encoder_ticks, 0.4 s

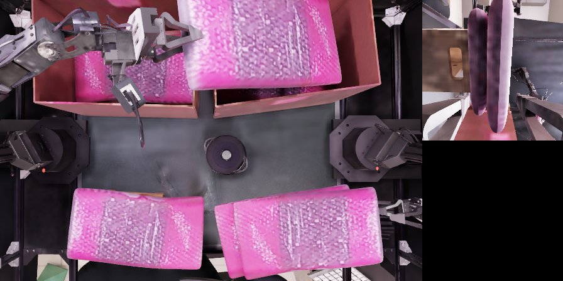R joints 144 12 51 -46 109 69, -172 -459 172, -11 99 -1, -2 1 100, 53. L joints 31 -11 2 -30 38 125, 193 25 429, 15 -90 -41, 1 -41 91, 30. Camera 8 -2 921, 2 0 -100, -1 -100 0
3691,2185,2631,1525,3283,2836,53,2399,1920,2068,1707,2475,3467,30

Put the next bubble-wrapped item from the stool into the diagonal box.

3690,2183,2636,1521,3290,2844,54,2439,2025,1988,1617,2507,3549,0
